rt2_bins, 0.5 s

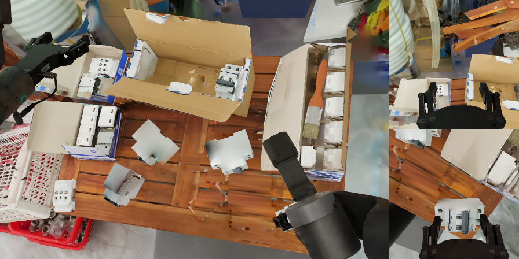R 200 -186 83, 19 9 -98, 45 -89 0, 66. L 474 225 276, 82 -10 -56, -14 -99 -3, 72. Camera 126 -187 839, 28 26 -92, 6 -97 -25

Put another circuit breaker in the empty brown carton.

0 128 128 120 128 128 128 23 128 128 128 128 128 128 0
